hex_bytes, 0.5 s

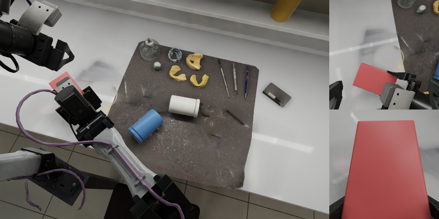R -297 656 290, -53 59 61, 75 -1 66, 70. L -278 450 335, 21 88 43, 89 1 -45, 90. Camera 761, 0 93 36, 100 0 0

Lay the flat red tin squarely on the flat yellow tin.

6437FD88E7FC70D80B5A3800800800800800800000
